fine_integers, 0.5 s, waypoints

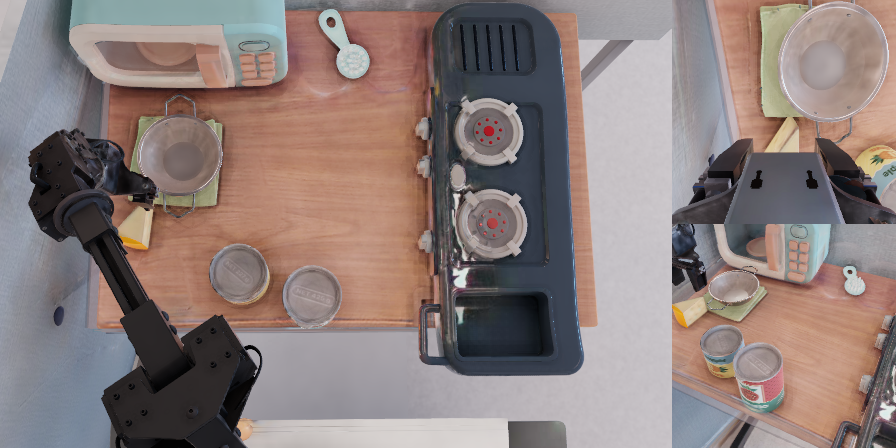R 329 204 73, 1 -13 -99, -9 -99 13, 48. Camera 149 -5 888, 18 -3 -98, 0 -100 3
32930,20375,7315,30048,-1356,292,4826

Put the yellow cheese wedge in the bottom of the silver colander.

29626,19999,6666,31020,-5417,16,4826
